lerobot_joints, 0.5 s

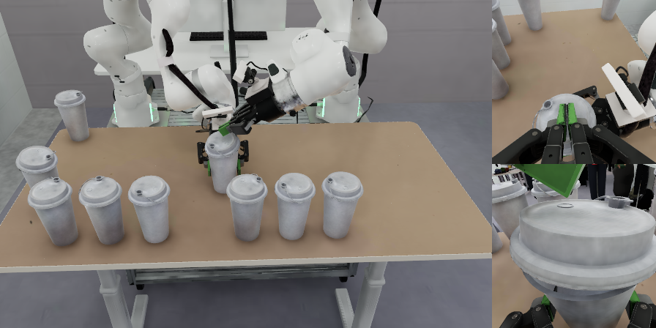R joints 37 22 5 -124 -128 128 154, 596 -49 63, 96 3 -26, 3 -100 0, 68. L joints -30 25 9 -93 -66 114 109, 584 -44 185, -15 -81 -57, -98 18 0, 0. Camera 1487 -26 729, -81 3 -58, 4 100 0
{"right_j1.pos": 36.8, "right_j2.pos": 22.1, "right_j3.pos": 4.7, "right_j4.pos": -124.4, "right_j5.pos": -128.3, "right_j6.pos": 127.8, "right_j7.pos": 153.6, "right_grip.pos": 84, "left_j1.pos": -30.4, "left_j2.pos": 25.4, "left_j3.pos": 9.0, "left_j4.pos": -92.8, "left_j5.pos": -66.4, "left_j6.pos": 113.8, "left_j7.pos": 109.2, "left_grip.pos": 0}

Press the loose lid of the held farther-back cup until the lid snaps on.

{"right_j1.pos": 36.8, "right_j2.pos": 22.2, "right_j3.pos": 4.8, "right_j4.pos": -124.4, "right_j5.pos": -128.3, "right_j6.pos": 127.5, "right_j7.pos": 153.9, "right_grip.pos": 36, "left_j1.pos": -30.4, "left_j2.pos": 26.8, "left_j3.pos": 8.9, "left_j4.pos": -92.5, "left_j5.pos": -67.4, "left_j6.pos": 114.4, "left_j7.pos": 110.5, "left_grip.pos": 0}
